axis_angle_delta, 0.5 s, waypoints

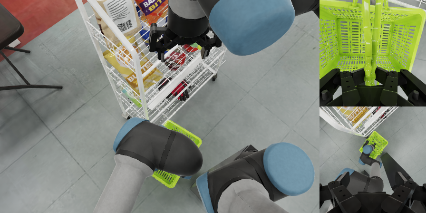R 332 -245 1194, -1 1 -100, -64 -77 0, 85. L 309 -222 352, -14 -12 -98, 25 -96 8, 0. Camera 152 1 1652, 26 -25 -93, -70 -71 -1

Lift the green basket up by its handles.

right position: 0.0 0.0 0.0
left position: 0.2 -0.3 0.1; rotation: -0.99 -0.10 -0.03 0.2; gripper: 0.0
